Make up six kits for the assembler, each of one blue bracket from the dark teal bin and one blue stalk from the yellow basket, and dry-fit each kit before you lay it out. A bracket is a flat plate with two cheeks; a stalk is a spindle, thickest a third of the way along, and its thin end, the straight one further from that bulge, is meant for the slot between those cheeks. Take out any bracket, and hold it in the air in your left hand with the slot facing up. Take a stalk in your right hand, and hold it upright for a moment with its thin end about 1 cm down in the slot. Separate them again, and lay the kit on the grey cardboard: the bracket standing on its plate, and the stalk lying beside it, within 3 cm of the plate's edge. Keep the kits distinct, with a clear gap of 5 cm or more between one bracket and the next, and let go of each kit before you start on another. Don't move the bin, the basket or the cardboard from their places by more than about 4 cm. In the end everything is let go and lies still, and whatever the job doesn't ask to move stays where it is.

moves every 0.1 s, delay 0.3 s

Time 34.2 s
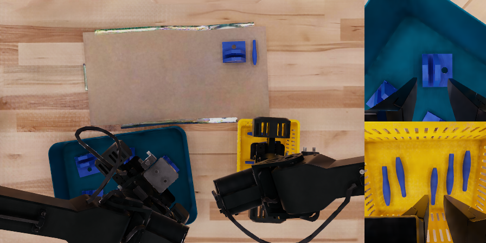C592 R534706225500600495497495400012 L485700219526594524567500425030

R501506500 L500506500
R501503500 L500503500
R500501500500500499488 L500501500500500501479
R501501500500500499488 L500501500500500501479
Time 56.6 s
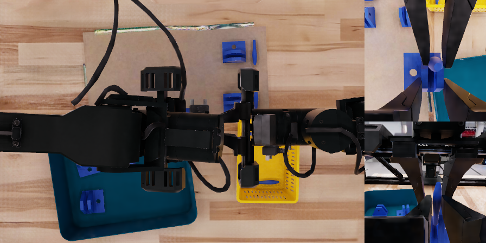C592 R501665239400504500500499600007 L495674241529596500499500400020

R521516526497504476494 L497548553500498501490
R508519531496506471494 L497552555
R502517534495507470494 L497553553500499500490
R503519534496507469494 L497551550
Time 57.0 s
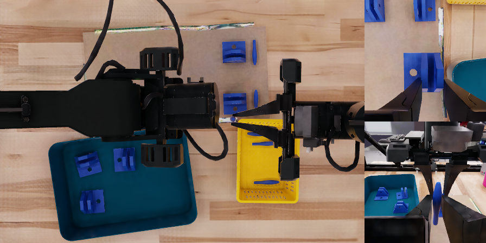C592 R516666244402518502502499600007 L494683252528596501501500400020

R502519535496507469494 L498533530
R502519534496507469494 L499518512
R502515527497506475494 L502505501
R502511521498505481494 L501502500
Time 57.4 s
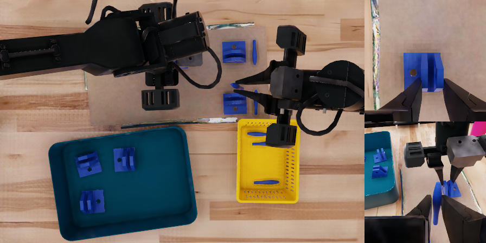C592 R518674257418557509512502599007 L492703272528596501503500400020

R501507510499503490494 L500500500500500500514
R501502505500502496494 L500501500500499500510
L500500500500499500507
hold
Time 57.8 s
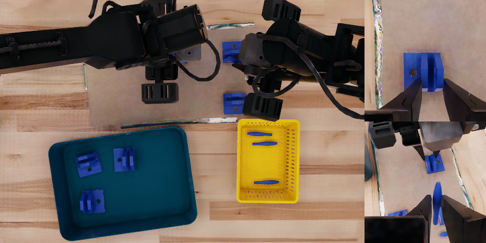C592 R518680267441580512520500598007 L492706273528596500502500400021

hold
hold
hold
L500491501
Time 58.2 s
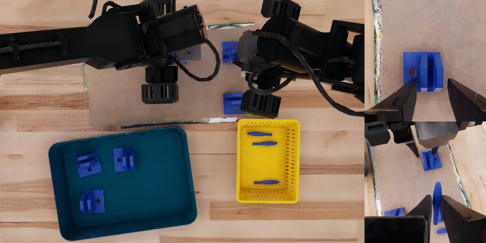C592 R519681268443581512521500598007 L492706273528596500502500400030

L500481500
R498504500503495497494 L496468490500495501500
R496507501506490495494 L492459481499490501500
R493513502511480490494 L483462460497479503500
R490518502514472486494 L477468444496470504500
R488522502515465483494 L473483435497465504500
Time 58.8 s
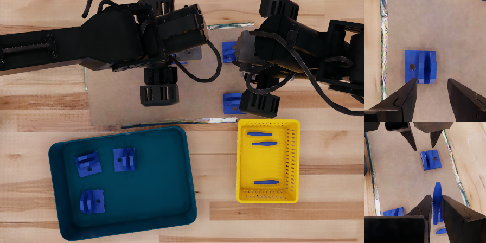C592 R518682268445582512517497598007 L491697271527596502507500400030

R487524502515462482494 L472495435498465504500
R487524502514460482494 L472502435498465504500
R487524502513459482494 L473501435499465503500
R487524503510458483494 L477500446500470502500
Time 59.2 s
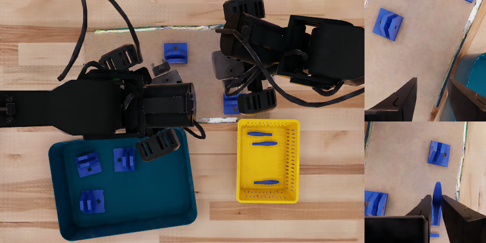C592 R515690269457590508475479595007 L483686249521597509546499411030

R487524503508458483494 L482500457500475501500
R488524502505457484494 L490500478500486500500
R487523503503458485494 L496500491500495500500
R489519502501464488494
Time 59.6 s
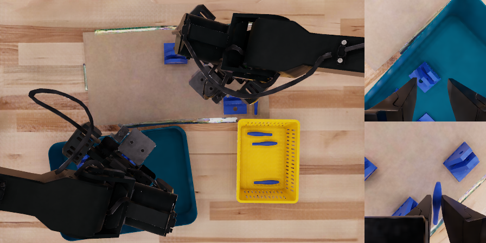C592 R512699271477597505423479560007 L474686225512598517580501440030

R491517502500470489494
R494513501500482494494
R497510500500490497494
R499507500500496499494
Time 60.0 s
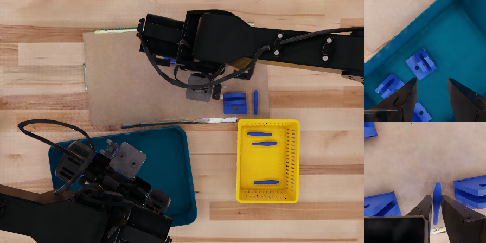C592 R508708273495600500401495511007 L472686221510598518585501447030

R499504500
R499502500500500500514
R500500500500500500506
hold
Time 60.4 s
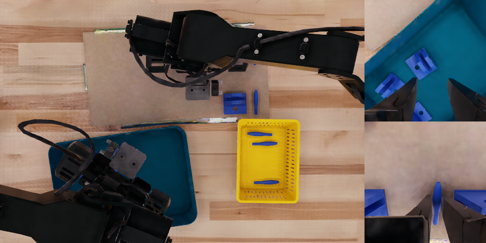C592 R507712274500600500400500497007 L472686221510598518585501447030

hold
hold
hold
hold
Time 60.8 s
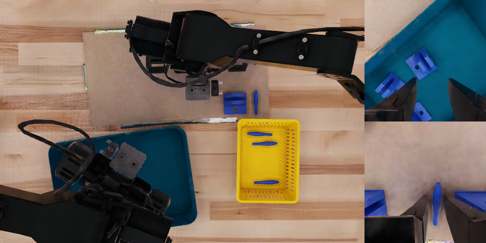C592 R507712274500600500400500497013 L472686221510598518585501447030

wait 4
R500491500 L500504500501495500500
R501482500 L500508501501489500500
R503467496500496500500 L500515500501478500500
R506458492500492500500 L500520500502470500500
R515459481500479500500 L500523500503466499500
R522465471500469500500 L500522499504467499500
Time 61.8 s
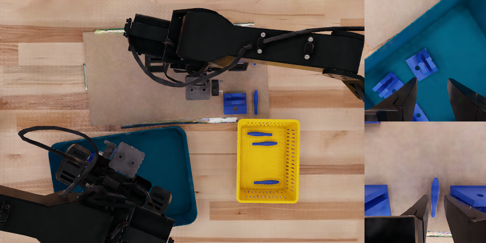C592 R507707274499600500400499497013 L472689222508597521590502456030

R528481463500460500500 L501515499503478499500
R531494460500457500500 L501508500501488499500
R533502458501455499500 L500503499500496499500
R533501458501455500500
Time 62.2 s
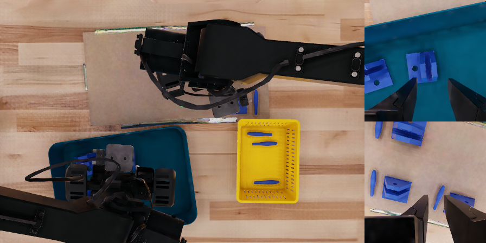C592 R513692266500600499406500465013 L472697222499596528600501498030

R533501459500456500500
R532501459500456500500
R530505462500459500500
R528510465500462500500
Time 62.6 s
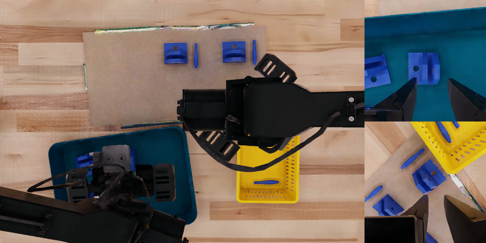C592 R526691251501600500444501417013 L472698222498596529600501505030

R519521476500474500500
R511530486500484500500
R504526495500494500500
R501518498
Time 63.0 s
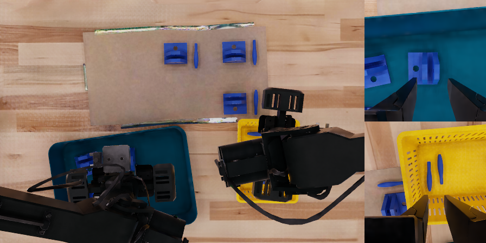C592 R536694237501600500495501400013 L472698222498596529600501505030

R499508499
R500503499
hold
hold
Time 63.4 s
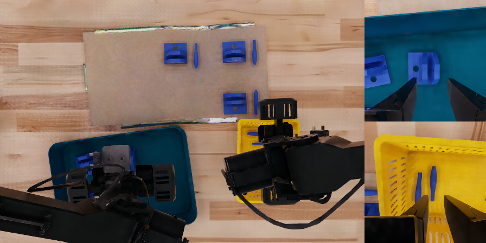C592 R537703234500600501505501400013 L472698222498596529600501505030

hold
R501505500 L500504500
R502510500 L500509499
R503517500 L500515499
R504520500 L500519499
R504517500 L500516500
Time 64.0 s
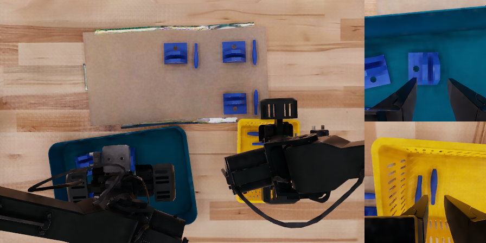C592 R538704234501600501505501400013 L472699222498596529600501505030

R502511500 L501511499
R501505500 L500505499
R501502500
R500501500500499499487 L500500500500500500479
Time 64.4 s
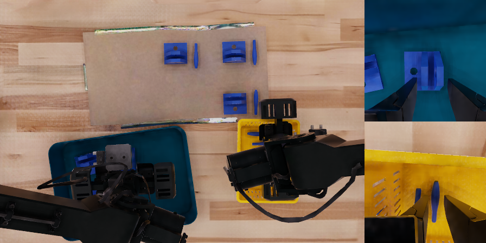C592 R539711234501600501505501400013 L472706221498596529600500505030

R500500500500499500487 L501500500500500500479
R500500500500500500494 L501500500500500500488
R500500500500500500494 L500500499500501500490
R499500500500500500494 L501499500500500500490
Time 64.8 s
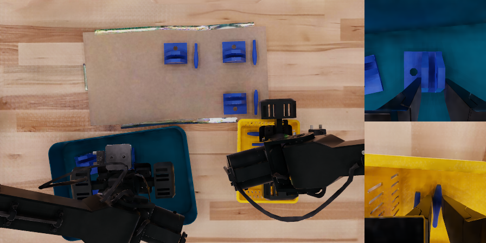C592 R539712234501600501505501400007 L472707221498596529600501505021

L500499500500500500490
hold
hold
hold
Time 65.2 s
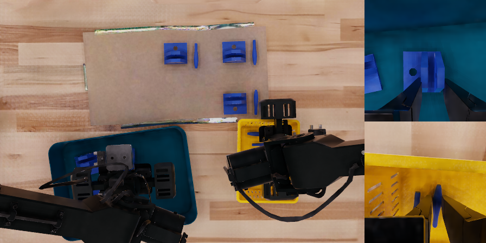C592 R539712234501600501505500400007 L472707221498596529600501505020

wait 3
R500492500 L500492500
R500485500 L500483500
R499464500 L501464501499502500490
R501447500 L502450503499505500490
R499436501500504502494 L507442507498516500490
R499436501500508504494 L512443511497526501490
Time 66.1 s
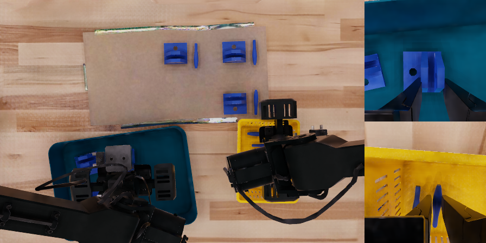C592 R539707234500600500505500400007 L472702221498596529600501504020

R495439502499515507494 L516455516497536501490
R493441503498520510494 L520468518497542501490
R489461503496528514494 L522485519498545500490
R487479504494534517493 L522494519499545499490
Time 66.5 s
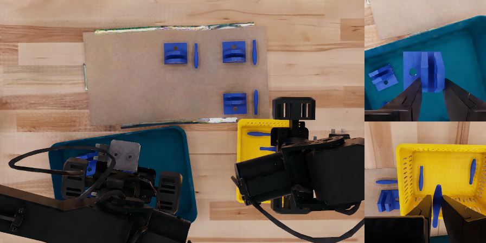C592 R538683234497600500498500400007 L476680225504597525598502478020

R485493504490539518493 L522500519500545497490
R484496505487542520493 L522500519501544497490
R483499505484542521493 L522499519502543496490
R483499506481541521493 L522499518503542495490
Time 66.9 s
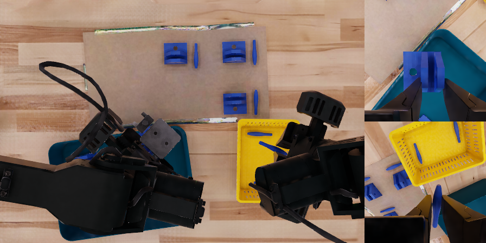C592 R534669236477597499459489409007 L484674232515598514567500426020

R484499506477539521494 L516500513503532495490
R484498505475537522494 L512500509503523496490
R484499505472535521493 L506500504501511498490
R484499505469533522493 L502500502500505499490
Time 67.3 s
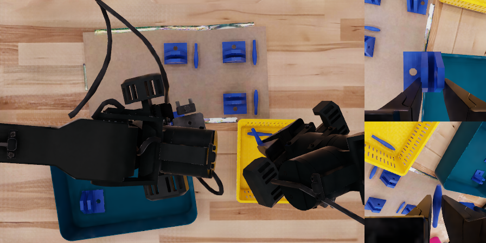C592 R528669237449586498425455451007 L493674240526597503515499401020

R484499506466530521493
R484499505465528521493
R484498505463525521493
R485499504461522522494
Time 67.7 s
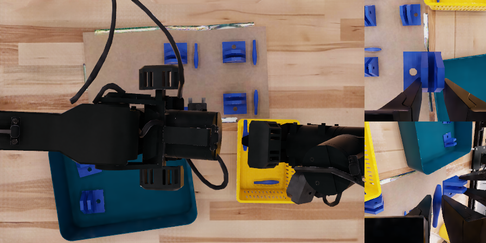C592 R521669237425566498434426513007 L495674242529596500499500400020

R485499505459518522493
R486500505458515521493
R487499504461511520493
R488500503463509518494
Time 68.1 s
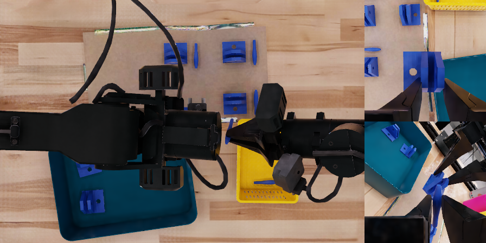C592 R514668238408540499470434569007 L495674242529596500499500400020

R490500503470505515493
R492500503475503512494
R495500501484501508493
R497501501489500505493
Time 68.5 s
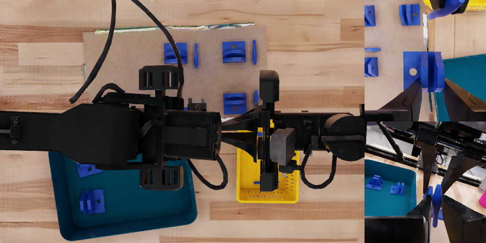C592 R507667238401514499496476597007 L495674242529596500499500400020

R499501500495500502493
hold
hold
hold
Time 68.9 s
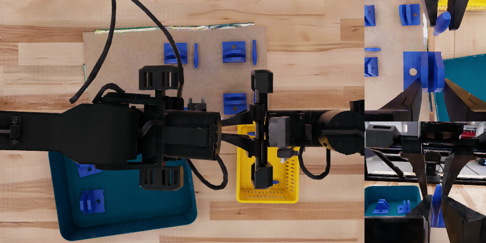C592 R505666238400504499499497600007 L495674242529596500499500400020

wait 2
R497500502
R495500503
R490499503
R487498502501500500494
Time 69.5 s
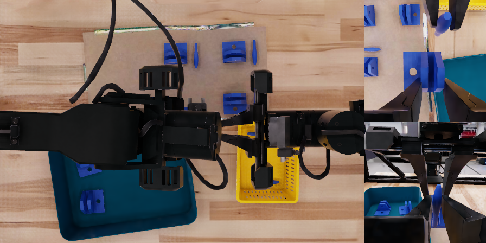C592 R505666238400503499499498600007 L495674242529596500499500400020

R487498502
R489499501
R489500500
R490500500
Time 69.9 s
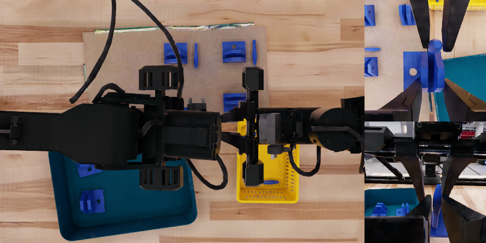C592 R501666240400504500500498600007 L495674242529596500499500400020

R493500500
R495499500
R497498500
hold
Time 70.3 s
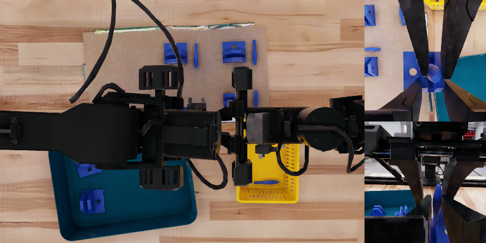C592 R497666240400504500500497600007 L495674242529596500499500400020

hold
hold
hold
hold
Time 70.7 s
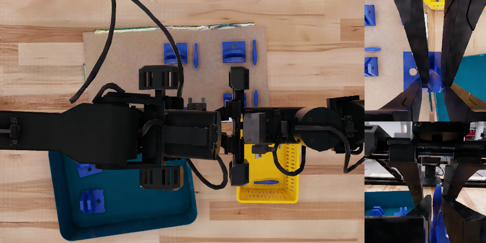C592 R496666240400504500500497600007 L495674242529596500499500400020

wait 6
R508498500
R516496500
R524494501 L499501501
R528493501 L499502502
R515501509499501492494 L487514514500499500490
R501507515498502485494 L475526526
R488514526497504477494 L464540538501499501490
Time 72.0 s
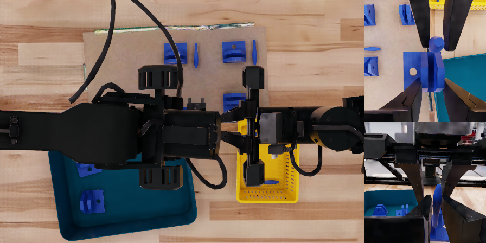C592 R503664240400504499499498600007 L494675242529596500499500400020

R482517531496504472494 L459543543
R479518535496505470493 L456546547501499500490
R479520534495506469494 L455546547500498499490
R480520534496507469494 L463540539
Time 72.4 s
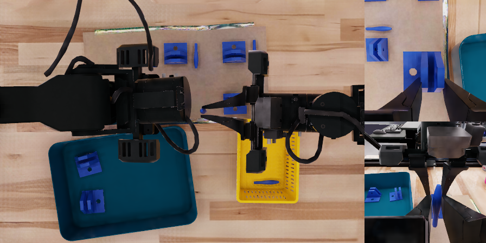C592 R502668247404527503503499600007 L483686253528596501501501400020

R480518534496507469494 L469536532
R484515528497505475493 L484521517
R488511522498504481493 L494511506
R493506511500502490494 L500504499500500500514
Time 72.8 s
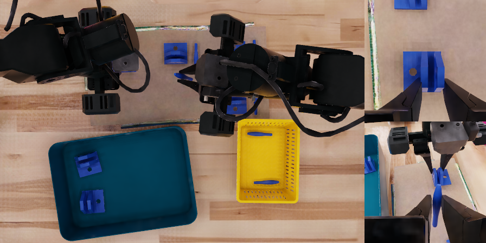C592 R494676261425566508512501599007 L466703270529596501503500400020

R498502504500501496494 L500502500500500500510
L500501500500500501507
hold
hold
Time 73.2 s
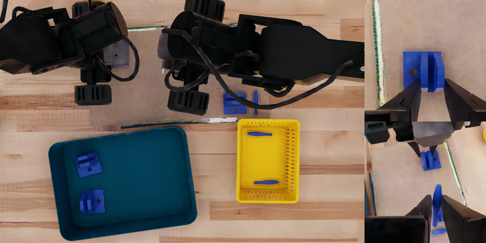C592 R491681268442581510517500599007 L463707272529596501502500400026

hold
hold
hold
hold
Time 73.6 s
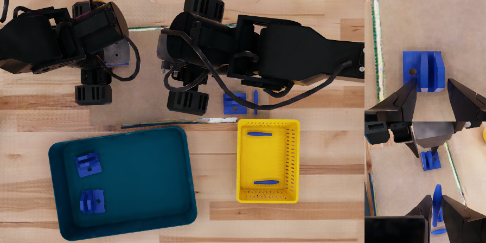C592 R490681268442581510517500599007 L463707272529596501502500400030

hold
L500490500
R499501500 L500481499
R496506502495507499493 L498467490500499500500
R494511502491514497494 L493458480500497501500
R489520504484525495493 L487459458499494502500
R486526505480532494493 L482464443499492504500
R484529506480537493493 L480481435498491505500
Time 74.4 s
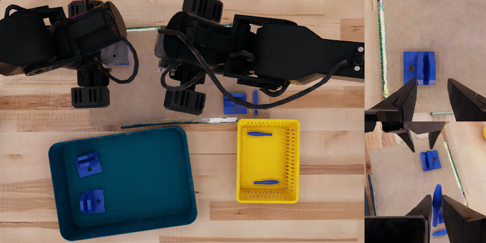C592 R489682268444582510522503597007 L463698270528596501503500400030

R484529506481538493494 L479493435498491505500
R483529505483539493493 L479500435499492504500
R483529505483540493493 L479500436499492504500
R484528505486539493494 L484500451499494503500
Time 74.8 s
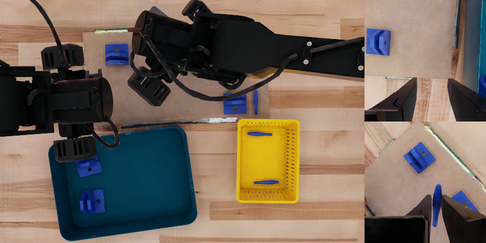C592 R483692271457590511563521574007 L457686248523597503514499401030

R485527505488538494494 L490500466500495502500
R489522503492527495494 L496500485
R493517502495518497493 L498500495
R496509501498507499494
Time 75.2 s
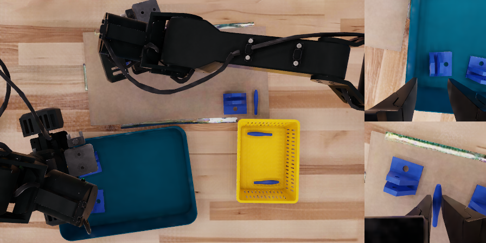C592 R476704274473596511594524525007 L450686226518598504524500403030

R498505501
R500502500500500500514
R500501500500500500506
hold
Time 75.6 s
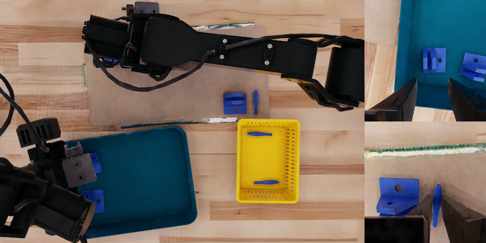C592 R473710275479597511598521502007 L449686223518598505526501403030

hold
hold
hold
hold
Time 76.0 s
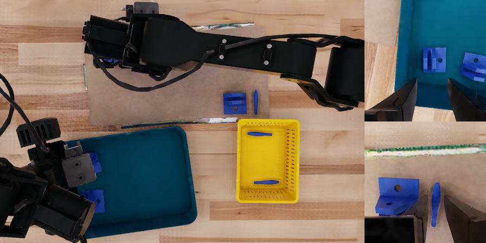C592 R473711275479597511598521503014 L449686223518598505525501403030

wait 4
R500491500 L500507500
R501482500 L501515500
R507468496501496499500 L500524500
R512459492502492498500 L500528499
R529461480504480495500 L500519500
R543466471506470492500 L500509500
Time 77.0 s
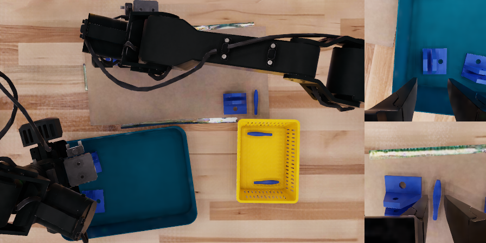C592 R474706275479597511598520503013 L449690223518598505525501403030

R555484462507461490500 L501502500
R558496460507458489500
R560503459506457489500
R560503460506457489500
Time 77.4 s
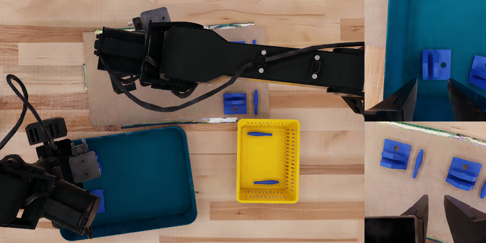C592 R487691266483598511593512534013 L449696223518598505525501403030

R560502460504458489500
R560502460503458489500
R554509464502462490500
R547516468501466491500
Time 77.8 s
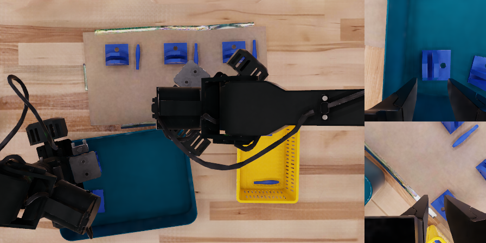C592 R512691249491599511558496581013 L449697223518598505525501403030

R530525480500478495500
R515530489500488497500
R505523496500496499500
R502513499
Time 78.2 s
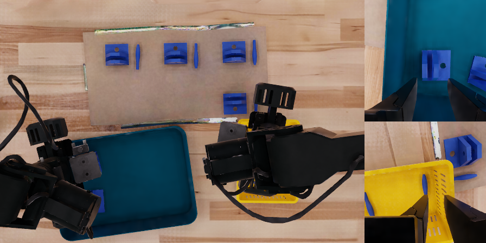C592 R534696235499599511511489599013 L449697223518598505525501403030

R500506501
R500502500
hold
hold
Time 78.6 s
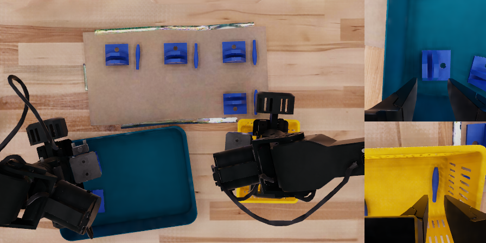C592 R536703233499599511504489599013 L449697223518598505525501403030

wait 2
R499505501 L499506500499500501500
R499510501 L500510500
R497516503 L500516500
R496520503 L500520501
R497516503 L500517501
